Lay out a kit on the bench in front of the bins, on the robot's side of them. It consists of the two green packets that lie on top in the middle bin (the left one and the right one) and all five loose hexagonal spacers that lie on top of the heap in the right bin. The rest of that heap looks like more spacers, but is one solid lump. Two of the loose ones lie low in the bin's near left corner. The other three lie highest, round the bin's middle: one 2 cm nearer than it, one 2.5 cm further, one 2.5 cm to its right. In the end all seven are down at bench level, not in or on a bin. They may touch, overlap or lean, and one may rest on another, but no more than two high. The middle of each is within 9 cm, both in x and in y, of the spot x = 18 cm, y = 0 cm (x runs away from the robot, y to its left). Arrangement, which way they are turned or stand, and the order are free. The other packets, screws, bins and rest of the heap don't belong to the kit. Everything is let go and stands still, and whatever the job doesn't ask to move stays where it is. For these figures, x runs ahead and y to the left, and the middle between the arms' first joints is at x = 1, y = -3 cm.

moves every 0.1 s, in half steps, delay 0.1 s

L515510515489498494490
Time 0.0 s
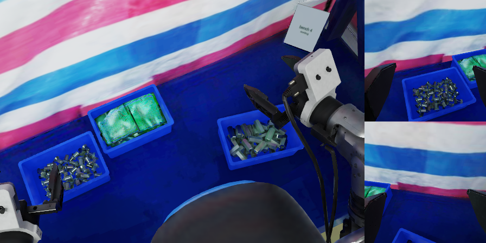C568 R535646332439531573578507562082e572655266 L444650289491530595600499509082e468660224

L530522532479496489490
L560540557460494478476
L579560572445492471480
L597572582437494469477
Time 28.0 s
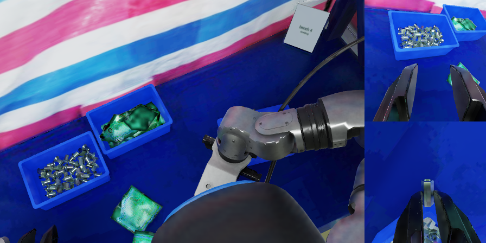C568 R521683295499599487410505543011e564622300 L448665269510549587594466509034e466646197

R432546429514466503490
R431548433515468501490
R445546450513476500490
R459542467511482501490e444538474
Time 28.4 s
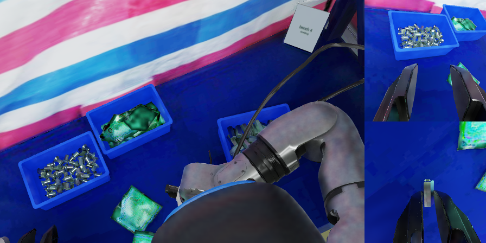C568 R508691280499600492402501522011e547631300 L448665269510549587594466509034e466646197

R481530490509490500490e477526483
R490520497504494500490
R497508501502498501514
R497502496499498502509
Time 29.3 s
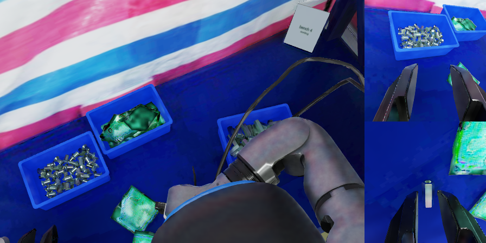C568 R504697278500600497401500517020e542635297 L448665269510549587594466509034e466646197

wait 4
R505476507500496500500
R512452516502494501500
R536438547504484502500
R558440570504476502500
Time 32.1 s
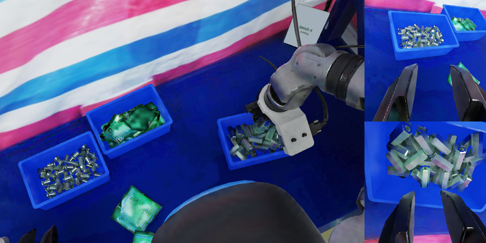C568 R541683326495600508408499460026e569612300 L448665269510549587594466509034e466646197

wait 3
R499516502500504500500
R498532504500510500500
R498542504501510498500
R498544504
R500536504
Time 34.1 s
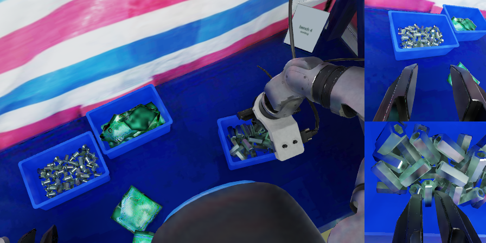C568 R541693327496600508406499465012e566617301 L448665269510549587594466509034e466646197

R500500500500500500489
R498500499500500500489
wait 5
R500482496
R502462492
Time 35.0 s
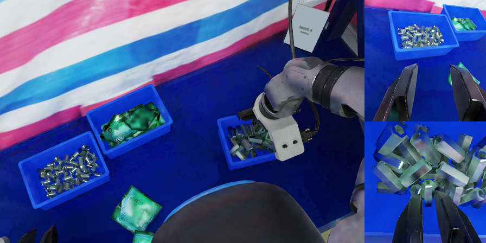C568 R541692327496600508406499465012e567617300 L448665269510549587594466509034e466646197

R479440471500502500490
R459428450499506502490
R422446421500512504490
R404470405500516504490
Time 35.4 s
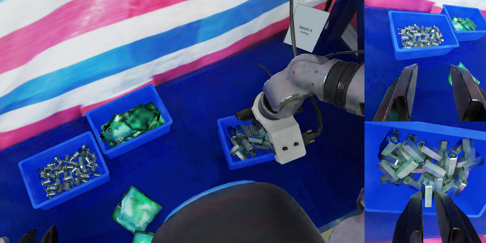C568 R538683322498600509406501467012e569612300 L448665269510549587594466509034e466646197

R394494397498518504490
R396504398499520502490
R406520408501522503490
R414530415504524502490e422574506
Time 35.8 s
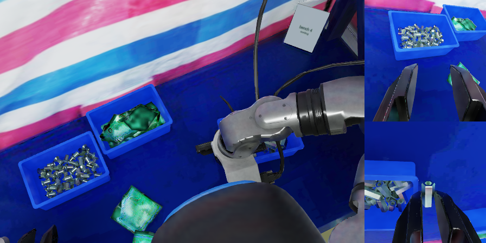C568 R520682304498600509403500474012e562616301 L448665269510549587594466509034e466646197

R420542425504522502490e415578493
R420548434505520503490
R435548456505518503490
R454548468506516501490
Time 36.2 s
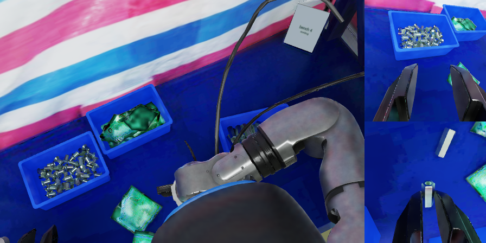C568 R505690288498600508401499484012e547629300 L448665269510549587594466509034e466646197

R474534488506510501490
R488522498504504502490
R498510504502502501514
R496504498501500503509
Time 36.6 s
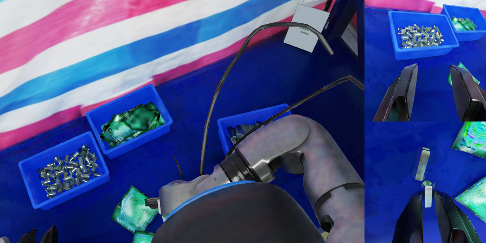C568 R501696286500599511400501490013e541634297 L448665269510549587594466509034e466646197

R495500497501500503505
R494500494
R494500494
R496498495
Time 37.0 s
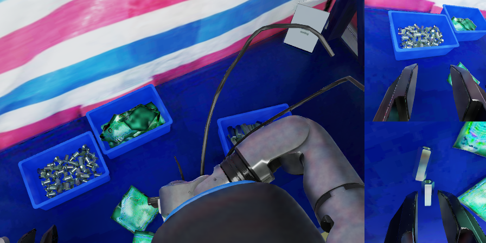C568 R501696286499599511400501491020e541635297 L448665269510549587594466509034e466646197

R496498498
hold
hold
hold
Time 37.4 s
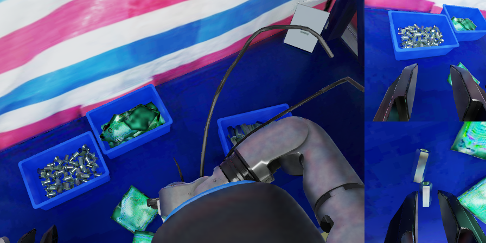C568 R501696285499599511400500490020e542634297 L448665269510549587594466509034e466646197

R510472507499504502500
R522444519497508501500
R556428544495522502500
R579428561492532502500
R595440572492538502500e611430512
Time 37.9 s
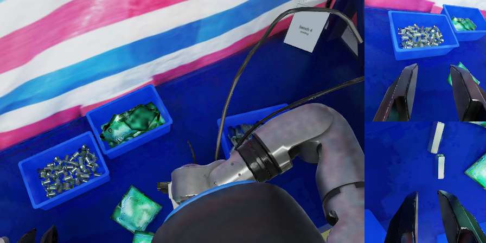C568 R508688292499599511400499500020e550629300 L448665269510549587594466509034e466646197

R594450569489538503500e606432493
R597470573488542505504
R599482578488544505500
R600496584488544505506
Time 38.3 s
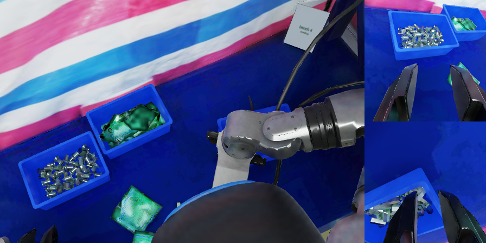C568 R528680307501600507404499527022e569618299 L448665269510549587594466509034e466646197

R598500587491544504505
R577510569493532505500
R555516550495522504500
R529512527498512504500
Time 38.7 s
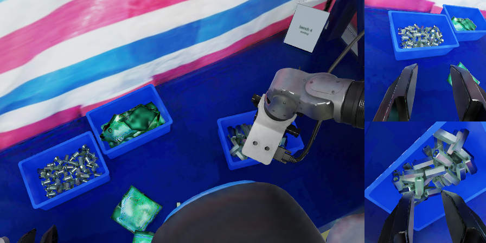C568 R544681320501600502412500548027e577614295 L448665269509549587594466509034e466646197

R515504515500506500500
R504500505
R505500503
R504500505
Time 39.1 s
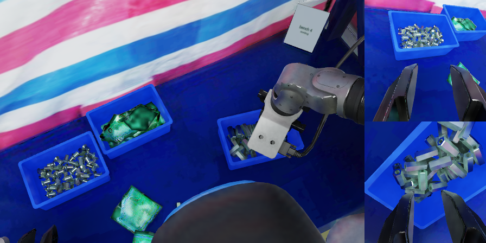C568 R546683322500600501413499550027e577615295 L448665269509549587594466509034e466646197

R504500505
R504498502
hold
hold
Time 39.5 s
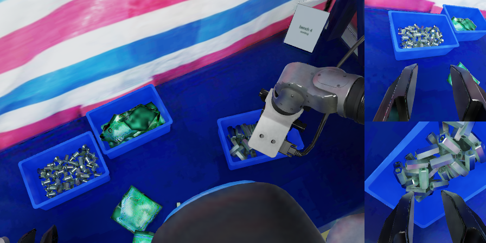C568 R546683322501600501414500550027e577615295 L448665269509549587594466509034e466646197

hold
R504514505500496500500
R507530504500490500500
R507542504500492500500
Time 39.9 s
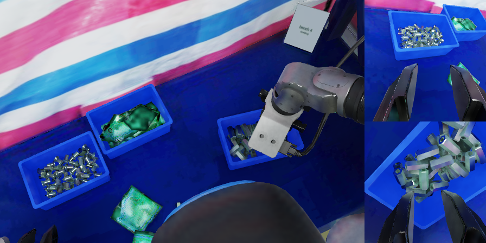C568 R546684322500600501413500550027e577615295 L448665269509549587594466509034e466646197

R507546499
R504538500
R504530500
R503518499
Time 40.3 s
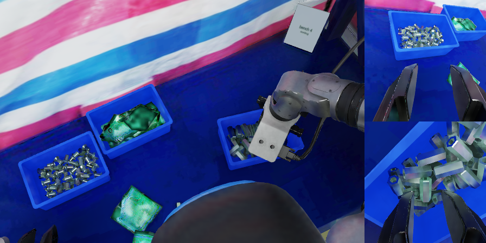C568 R546690322499600501412499548027e575619296 L448665269509549587594466509034e466646197

R504512497
R504506497500498500491
R502506496498498499491
R502504496498498499495
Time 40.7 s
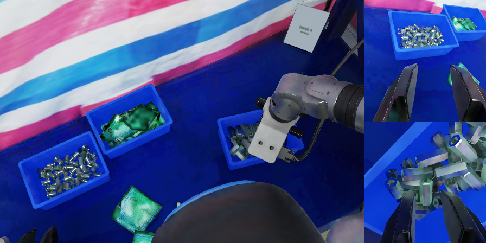C568 R547692323499600501412499548022e575620296 L448665269509549587594466509034e466646197

R504504497
R502504496
hold
R499502497500500500480
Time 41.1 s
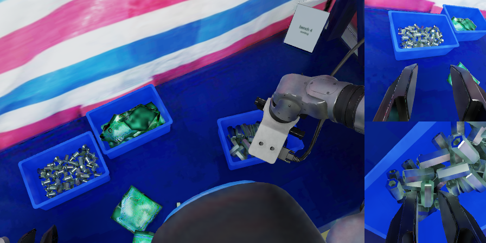C568 R547692322500600501412499547019e575620296 L448665269509549587594466509034e466646197

R498500499500500500480
R500500500500500500488
R500500500500500500488
R500500500500500500489
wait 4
R500482500
R500462500
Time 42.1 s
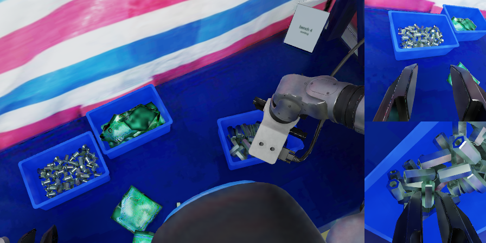C568 R547692322500600501412500547012e575619296 L448665269509549587594466509034e466646197

R472438485502494501490
R443426471504490502490
R408446448506484501490
R390468434506482501490
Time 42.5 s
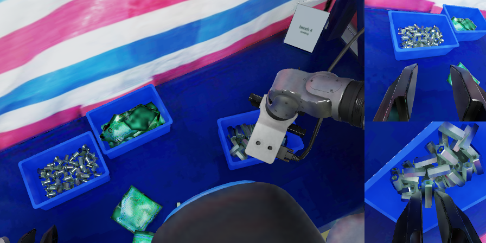C568 R542683319501600502410500544012e575616296 L448665269509549587594466509034e466646197

R382492427507480499490
R384502433510480499490
R395518439511482497490
R402530445511484497490
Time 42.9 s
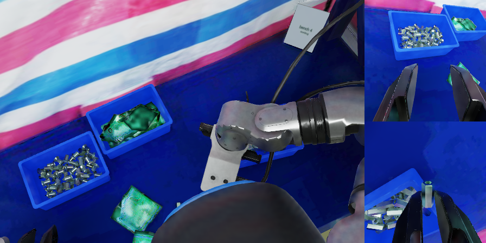C568 R520682306500600504405499530012e563621300 L448665269509549587594466509034e466646197

R410544452511484497490
R414552458513486498490
R432550470512490499490
R444546481510492499490
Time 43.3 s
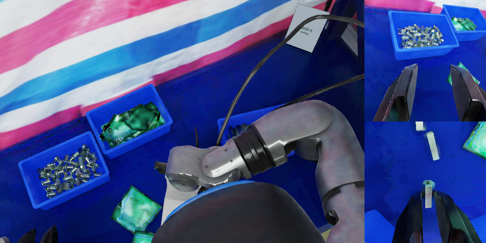C568 R503690294501600508402499519012e545630300 L448665269509549587594466509034e466646197

R471532496507496499490
R487522500
R500510504502500501514
R496504500502498501508
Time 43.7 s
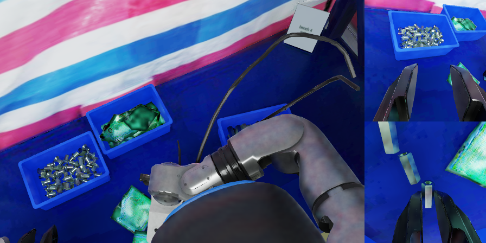C568 R499696293502599512402500517013e538633297 L448665269509549587594466509034e466646197

R495500497499498502505
R496498498
R496498498
R496498498
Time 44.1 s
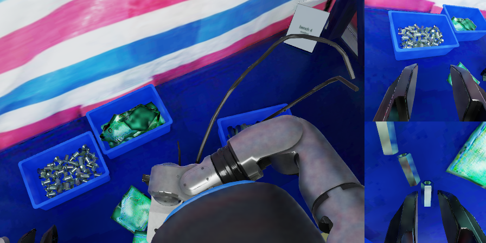C568 R499697293502599512401500517020e538634297 L448665269509549587594466509034e466646197

R496498498
R496498498
hold
hold
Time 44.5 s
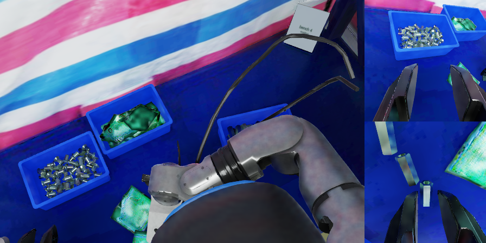C568 R498696293501599511401499517020e539633297 L448665269509549587594466509034e466646197

hold
R511470506498492499500
R524440515496484500500
R557424533487458502500
R580424541478436504500
R593440543472422505500
